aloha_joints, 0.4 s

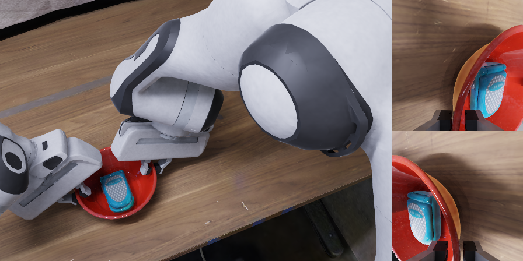R joints 8 30 5 -126 45 136 15, 469 -68 52, -26 49 -83, 0 -86 -51, 15. L joints 34 41 -44 -129 -8 146 51, 471 84 50, -26 -50 -83, 1 -86 51, 12. Camera 22 29 883, 50 -22 -84, -40 -92 0
[0.599, 0.716, -0.762, -2.248, -0.136, 2.551, 0.890, 0.15, 0.141, 0.523, 0.095, -2.194, 0.792, 2.375, 0.270, 0.19]

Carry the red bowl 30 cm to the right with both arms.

[0.593, 0.711, -0.757, -2.258, -0.120, 2.566, 0.876, 0.00, 0.146, 0.532, 0.095, -2.192, 0.794, 2.386, 0.267, 0.03]
